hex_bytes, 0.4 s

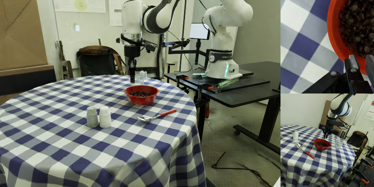R -38 252 814, 0 100 -1, 2 -1 -100, 17. Camera 347, 0 37 93, 100 0 0

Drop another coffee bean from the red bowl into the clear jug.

7F286983280380781CCE7
